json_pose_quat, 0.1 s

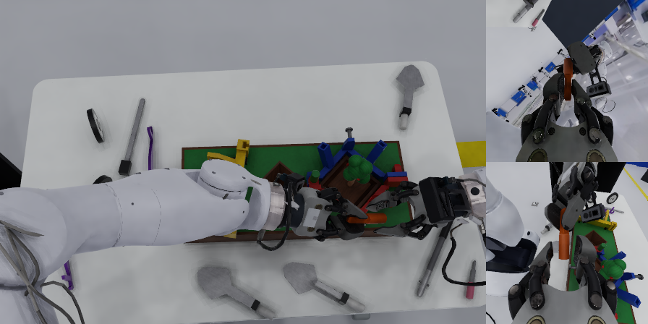R 362 -170 221, -7 96 -28, 99 9 6, 36. L 358 -137 240, -10 -95 -30, 68 -29 67, 11. Camera 139 72 1019, 39 -2 -92, -6 -100 0
{"right": {"position": [0.362, -0.170, 0.221], "rotation": [0.427, -0.525, -0.602, -0.424], "gripper": 0.036}, "left": {"position": [0.358, -0.137, 0.240], "rotation": [0.532, 0.761, 0.269, -0.256], "gripper": 0.011}}

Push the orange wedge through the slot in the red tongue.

{"right": {"rotation": [0.428, -0.525, -0.602, -0.424], "gripper": 0.000}, "left": {"gripper": 0.000}}
